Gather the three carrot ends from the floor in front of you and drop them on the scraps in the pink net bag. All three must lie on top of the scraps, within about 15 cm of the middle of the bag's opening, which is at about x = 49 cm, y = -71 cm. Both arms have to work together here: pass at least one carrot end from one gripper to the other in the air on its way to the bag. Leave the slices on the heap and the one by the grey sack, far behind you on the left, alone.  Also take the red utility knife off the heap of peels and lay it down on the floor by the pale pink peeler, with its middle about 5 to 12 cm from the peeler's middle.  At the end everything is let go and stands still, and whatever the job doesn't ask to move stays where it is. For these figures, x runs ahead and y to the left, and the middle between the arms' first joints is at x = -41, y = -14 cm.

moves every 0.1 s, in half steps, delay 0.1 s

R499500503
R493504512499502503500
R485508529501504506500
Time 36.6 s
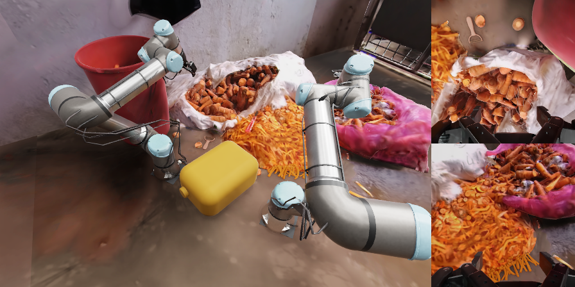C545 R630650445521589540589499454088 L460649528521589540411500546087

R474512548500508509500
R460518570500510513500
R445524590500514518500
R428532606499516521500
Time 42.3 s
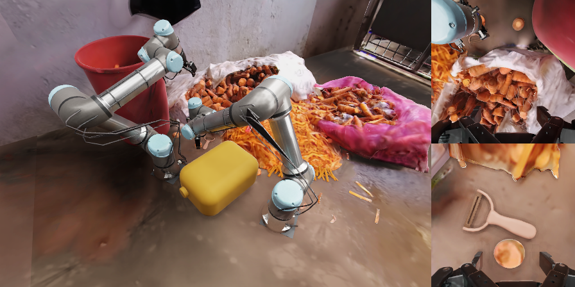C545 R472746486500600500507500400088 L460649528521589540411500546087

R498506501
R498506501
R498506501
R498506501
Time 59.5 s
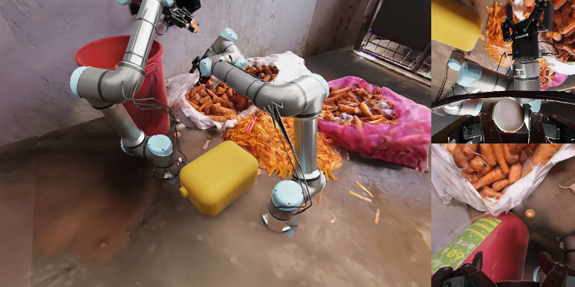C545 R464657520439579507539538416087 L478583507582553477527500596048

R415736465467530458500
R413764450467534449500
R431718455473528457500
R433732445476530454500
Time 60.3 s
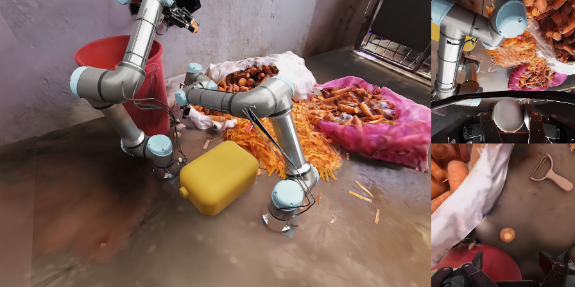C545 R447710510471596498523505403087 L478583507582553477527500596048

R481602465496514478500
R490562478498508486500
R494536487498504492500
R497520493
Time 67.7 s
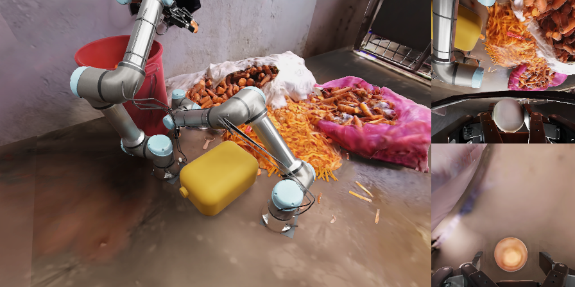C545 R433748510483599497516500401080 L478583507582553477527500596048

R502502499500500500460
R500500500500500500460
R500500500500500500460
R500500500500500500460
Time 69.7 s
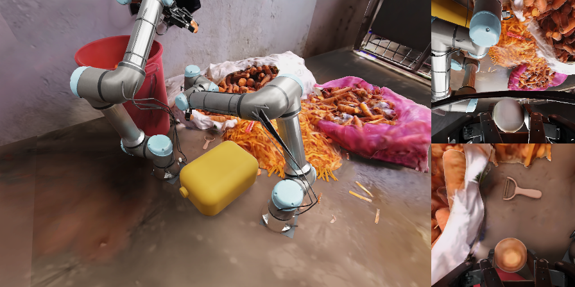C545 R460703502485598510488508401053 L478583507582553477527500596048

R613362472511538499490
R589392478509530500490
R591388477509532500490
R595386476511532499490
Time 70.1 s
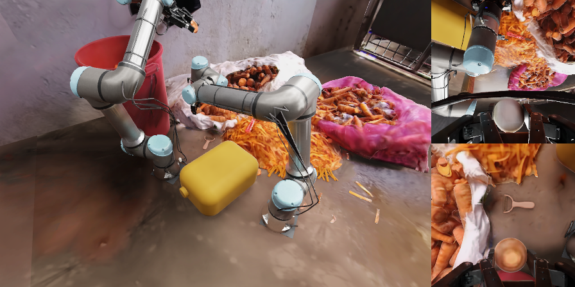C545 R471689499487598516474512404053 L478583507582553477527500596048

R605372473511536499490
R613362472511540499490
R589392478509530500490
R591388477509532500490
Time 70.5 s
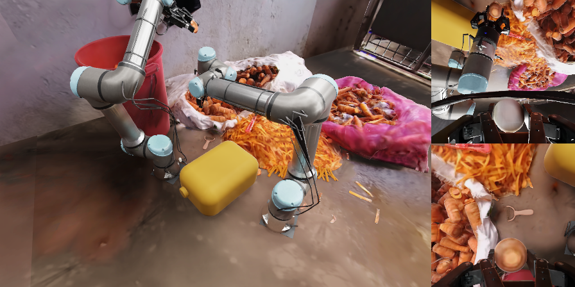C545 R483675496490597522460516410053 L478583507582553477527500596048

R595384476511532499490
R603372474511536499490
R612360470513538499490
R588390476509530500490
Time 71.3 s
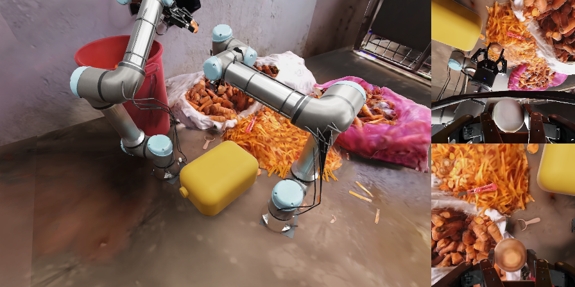C545 R505648490498595531438523425053 L478583507582553477527500596048

R578404479509526500490
R555432485507518501490
R536456492504512500490
R522474494503506501490
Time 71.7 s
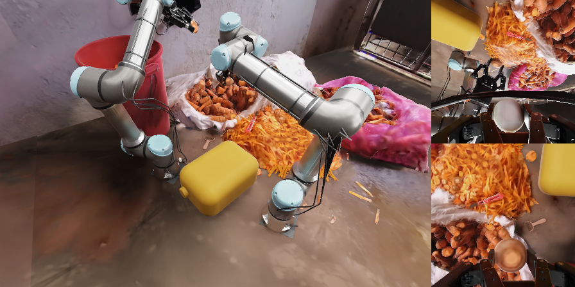C545 R514636488502594534430526433053 L478583507582553477527500596048

R512484497
R508490498
R506492499
R504494500
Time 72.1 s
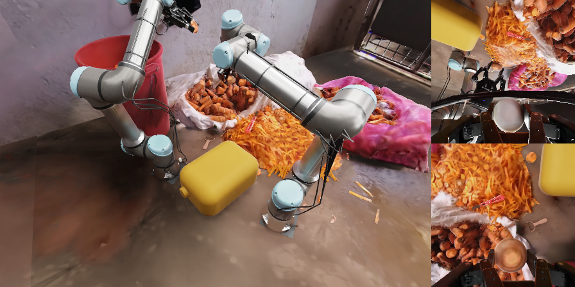C545 R516634487502594535429526435053 L478583507582553477527500596048

R503496501
hold
hold
hold
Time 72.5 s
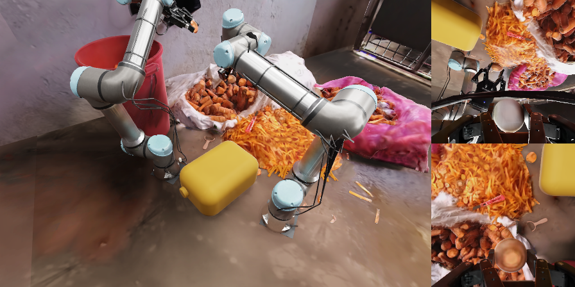C545 R516634487502594535429526435053 L478583507582553477527500596048

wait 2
R501502506
R509502529498502501490
R523504564498504501490
R545508607496508502490
R574514655496510502490
R613524699496512502490
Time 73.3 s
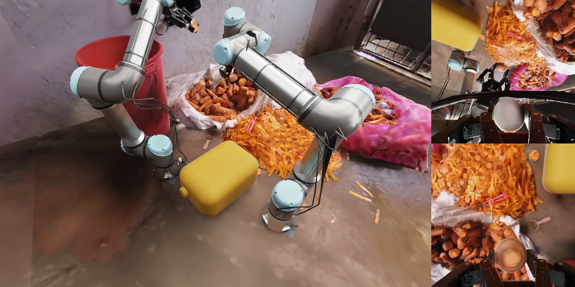C545 R519634494502594534428525436053 L478583507582553477527500596048

R659536737496514502490
R636532693496512502490
R681544713497514504490
R641534655499510503490
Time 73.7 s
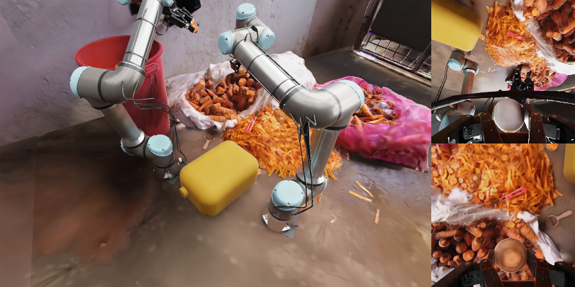C545 R534637518503594533424524439053 L478583507582553477527500596048

R700550683499512503490
R659540638501508502490
R733560669501512502490
R685548628501508502490
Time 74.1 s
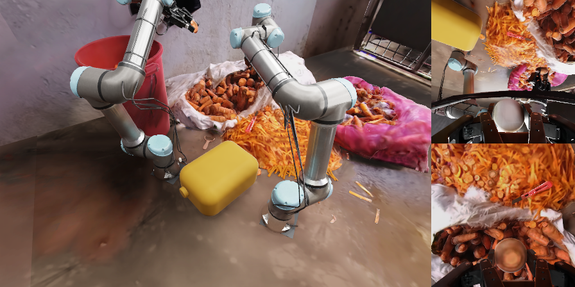C545 R554642539504595532421523443053 L478583507582553477527500596048

R770570652502512504490
R713558612501508502490
R802582626504512503490
R739566592503508501490
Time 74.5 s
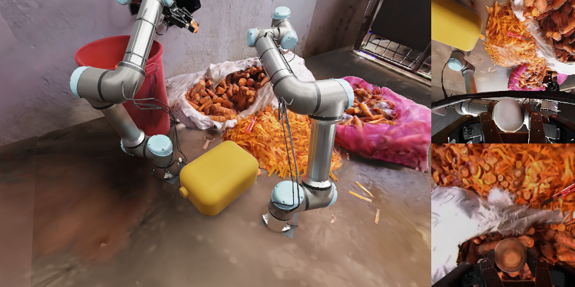C545 R582649556504594532419522446053 L478583507582553477527500596048

R828590592504512500490
R758572565504508500490
R695554544504506500490
R766576535506508499490
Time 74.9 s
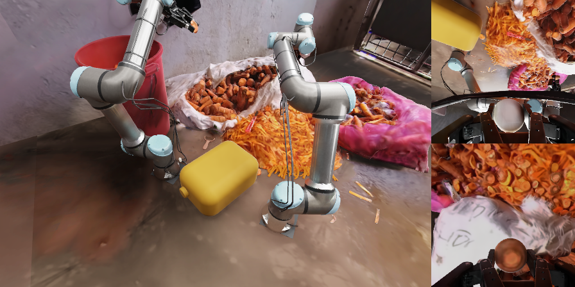C545 R615658567505594534417523450053 L478583507582553477527500596048

R707562523504506498490
R812592511505510497490
R749576503504508498490
R826600480505510497490
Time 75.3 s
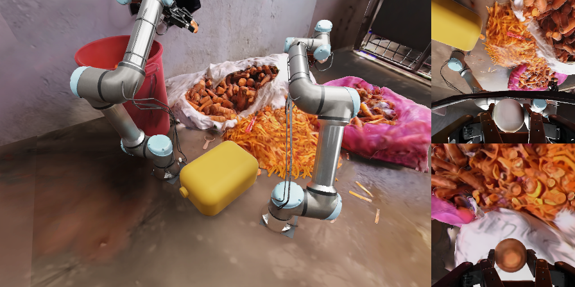C545 R644666570507593535415524453053 L478583507582553477527500596048

R752578477505508497490
R810598450507510497490
R737576456505508497490
R780592429506508495490
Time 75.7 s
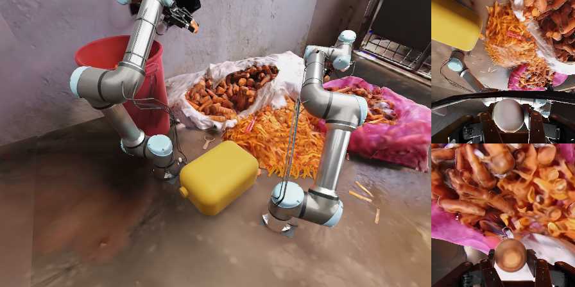C545 R678676568509592537414526457053 L478583507582553477527500596048

R711572441505506496490
R738582418505506496490
R741586406505508496490
R690570420505506496490
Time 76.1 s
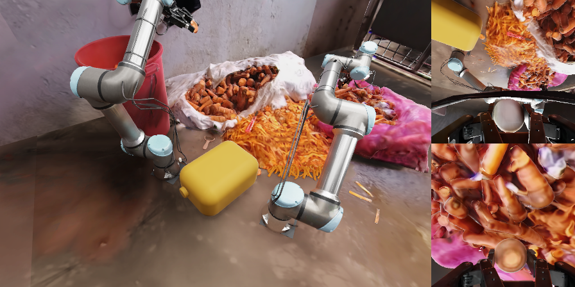C545 R707686560512591539413529460053 L478583507582553477527500596048

R675566421503506496490
R631550437
R589536454
R555524472
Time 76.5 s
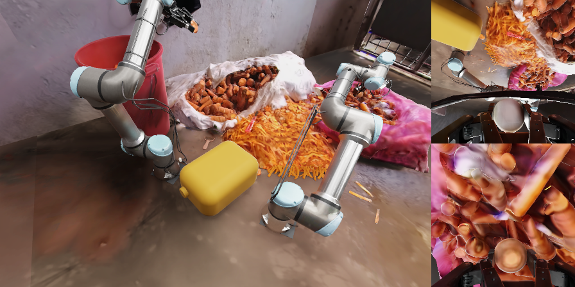C545 R729693551514590540413531462053 L478583507582553477527500596048

R528514485
R514510491
R505506497
R504506498
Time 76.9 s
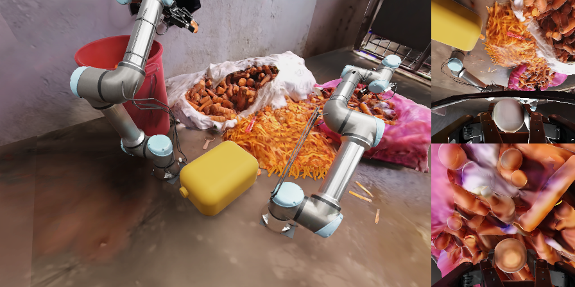C545 R734695548515590540413531463053 L478583507582553477527500596048

R500504500
hold
hold
hold
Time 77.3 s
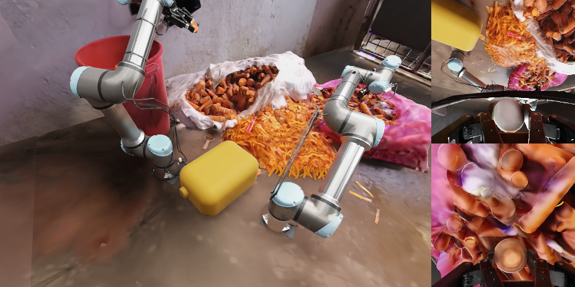C545 R734696548515590540412531463053 L478583507582553477527500596048

hold
R500500500502500499535
R500500500502500499535
R500496500502500499535
R500490500502500499535
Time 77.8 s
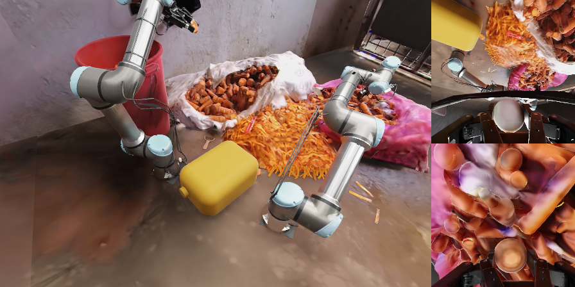C545 R734697548515590540412531463056 L478583507582553477527500596048

R500490500502500499528
R500494500500500500512
hold
hold
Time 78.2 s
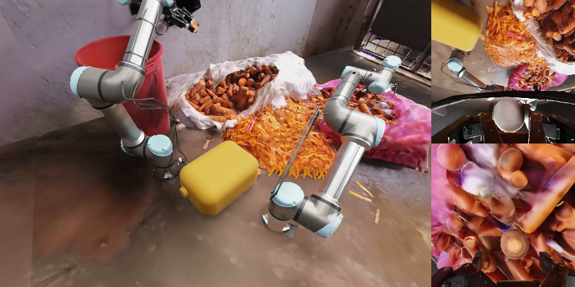C545 R734695548515590541413531463087 L478583507582553477527500596048

hold
hold
R484498512500496500500
R436472547505486496500
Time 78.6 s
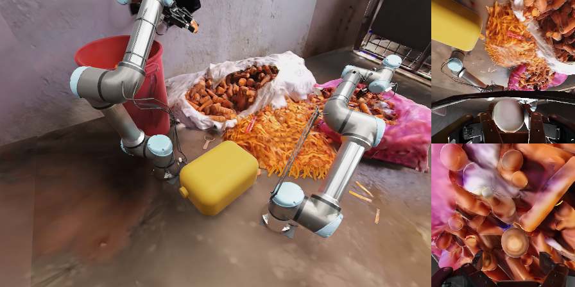C545 R734694548515590541413531463087 L478583507582553477527500596048

R359430599509470491500
R259376654517448485500
R285384635516454486500
R333410600513464490500
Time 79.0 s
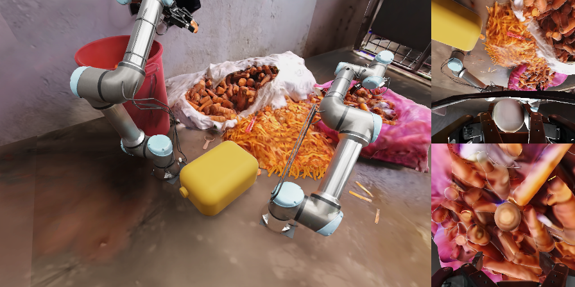C545 R720688558513588545418535455087 L478583507582553477527500596048

R263382617518452487500
R313406587513462490500
R192352619524440485500
R247380591518450487500
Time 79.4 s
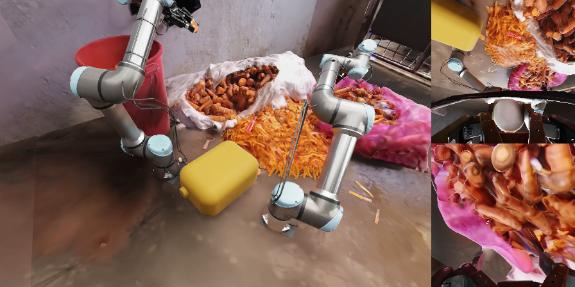C545 R696675572508585552429542443087 L478583507582553477527500596048

R302406568515462491500
R203366572522444485500
R262392553519456489500
R305412540515464491500
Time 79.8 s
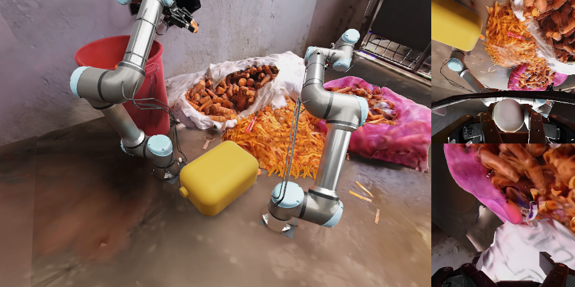C545 R665661582501580560444550434087 L478583507582553477527500596048

R192366535525442486500
R251392524519454489500
R296412516516462492500
R182364494527440487500
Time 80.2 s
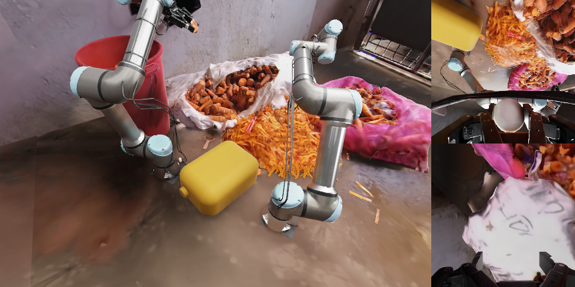C545 R635648587493575565460558429087 L478583507582553477527500596048

R243392489522452490500
R289410488518460492500
R184368451530440488500
R245394455524452491500
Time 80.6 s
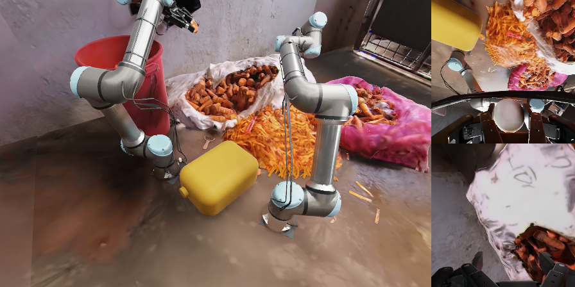C545 R605635587482570569477565428087 L478583507582553477527500596048

R294414459519462493500
R199376408531442490500
R261402422525452493500
R308420433522462494500
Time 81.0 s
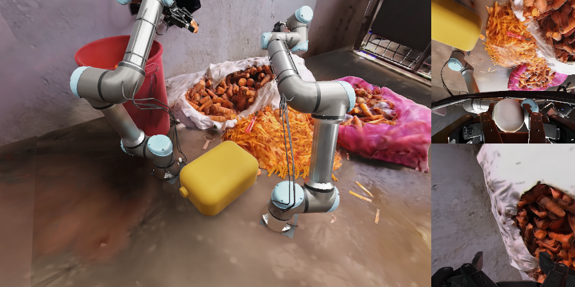C545 R574623581471564571494573432087 L478583507582553477527500596048

R226386376532442494500
R284410396524454495500
R326426411520464495500
R262396353531446495500
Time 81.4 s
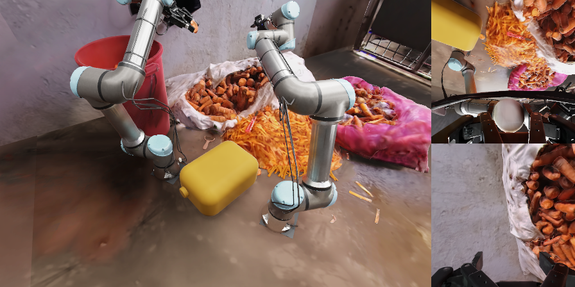C545 R548612572459558571507579440087 L478583507582553477527500596048

R314420379525458497500
R244388306538438496500
R302412341530452497500
R354434376522464499500
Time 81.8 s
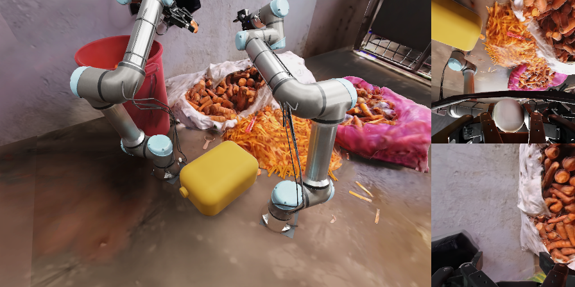C545 R520600554445550567521586453087 L478583507582553477527500596048

R331420332529454500500
R313410289536446501500
R341422316531452501500
R345422296532450503500
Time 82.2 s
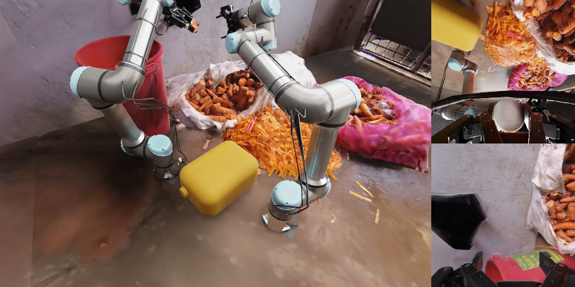C545 R499590535433543561529590469087 L478583507582553477527500596048

R373432312529456502500
R400446342523464502500
R432462386517474503500
R461478430510484502500
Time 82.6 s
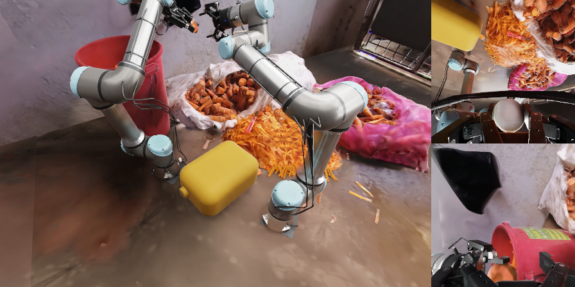C545 R482582513422535552533593486087 L478583507582553477527500596048

R480488461507490501500
R491494480
R495498489
R497498495
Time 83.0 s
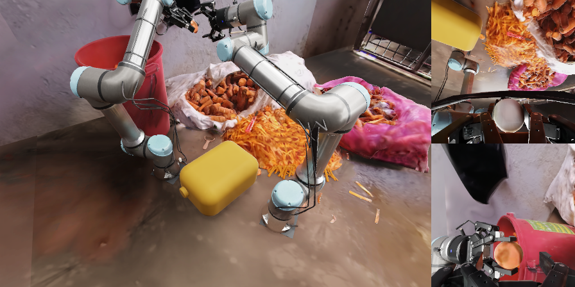C545 R479580507419533549533594490087 L478583507582553477527500596048

R498500496
hold
hold
hold
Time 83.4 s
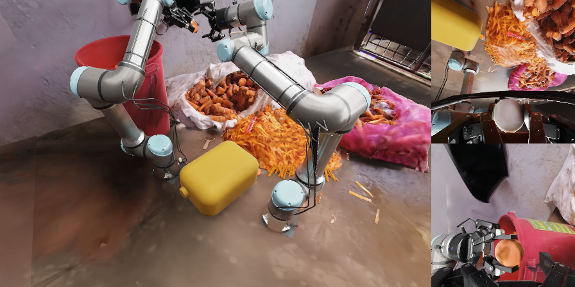C545 R478580506419533548533594491087 L478583507582553477527500596048

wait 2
R497502504498502501488
R494504505498502501488
R490504507498502501488
R487506510
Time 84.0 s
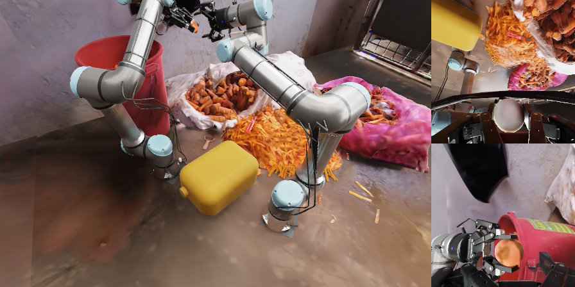C545 R478580506419533549533594491082 L478583507582553477527500596048

R487506510
R488504508
R488504508
R490504507
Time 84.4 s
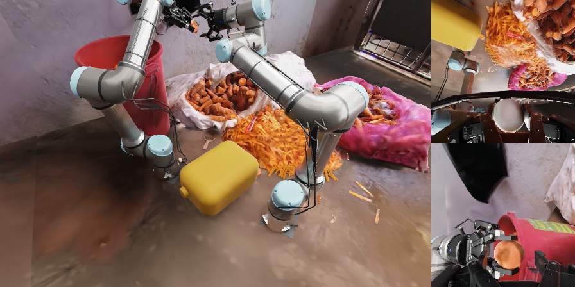C545 R477580507419533549533594491076 L478583507582553477527500596048

R490504507
R492504506
R492504506
R492502506
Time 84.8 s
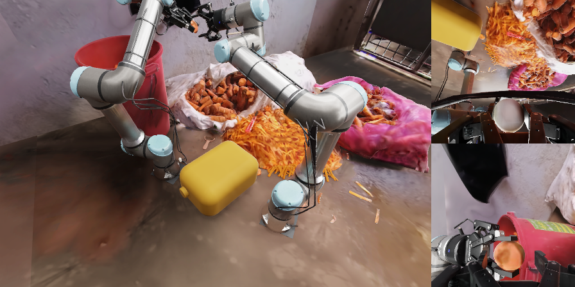C545 R476581508419533549533594491076 L478583507582553477527500596048

R492502506
R492502506
R492502506
R492504506
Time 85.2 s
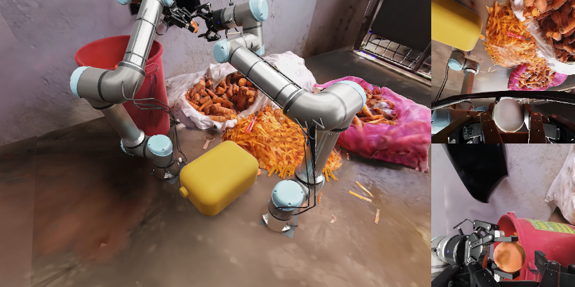C545 R475581508419533549533594491076 L478583507582553477527500596048

R494502505
R494502505
R494502505
R494502505
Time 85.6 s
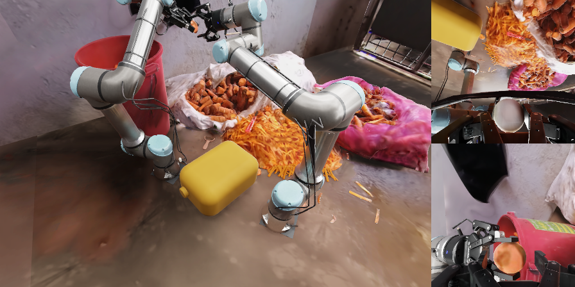C545 R474581508419533549533594491076 L478583507582553477527500596048

R495502504
R497502504
R497502504500500500460
R497502504500500500460
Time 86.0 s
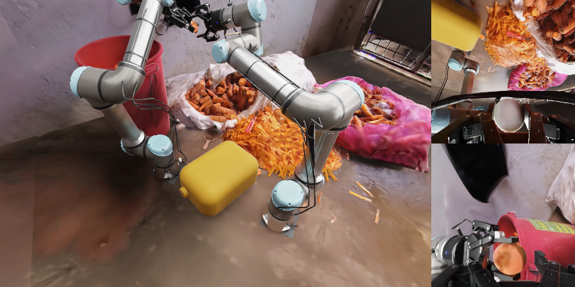C545 R474582509419533549533594491076 L478583507582553477527500596048

R499500503500500500460
hold
R500500500500500500460
R500502500499500498460
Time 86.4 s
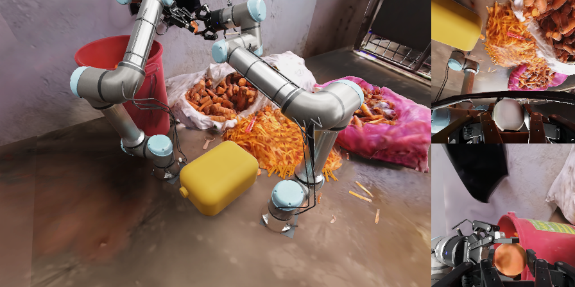C545 R473582509419533549532594491052 L478583507582553477527500596048

R500502500499500498460
R500502500499500498460 L500498500500500500539
L500498500500500500539
L500498500500500500539
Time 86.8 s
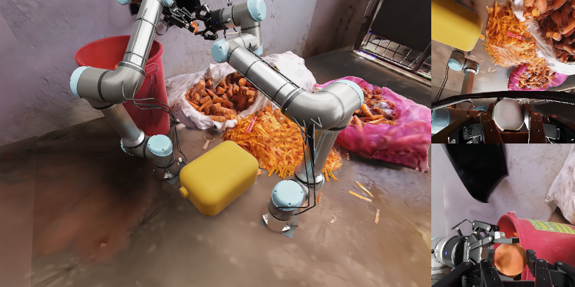C545 R473582509419533549533594490052 L478583507582553477527500596048

L500498500500500500539
L489486505500500500532
L479476507500500500517
L461456511
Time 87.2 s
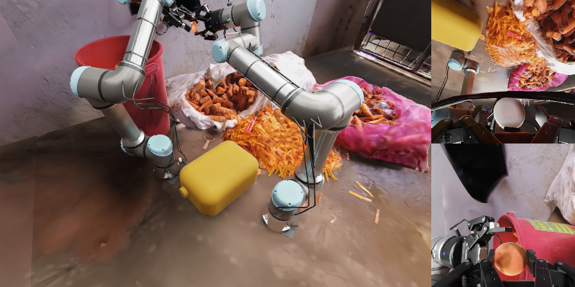C545 R473582509419534549533594490052 L478582507582553477527500596086

L449440515
L448438516
L451442514
L465458510
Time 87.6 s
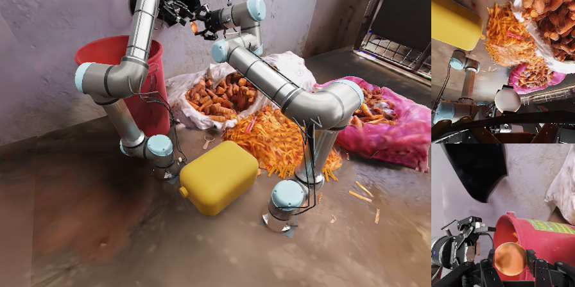C545 R473582509419534549533594490052 L473577509582553477527500596087

L477474507
L488486503
L494494501
hold
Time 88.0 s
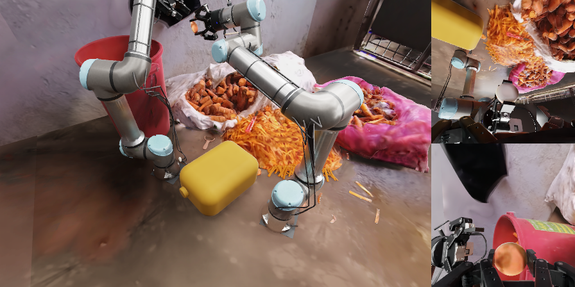C545 R473582509419534549533594490052 L469572510582553477527500596087

hold
hold
hold
hold
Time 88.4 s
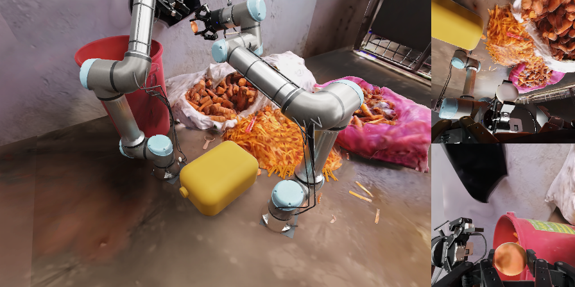C545 R473582509419534549533594490052 L469572510582553477527500596087

R509506515501502497490
R536526558503510492490
R583556622502522481490
R648596698504536470490
R635588676503532472490
R699620723500540462490
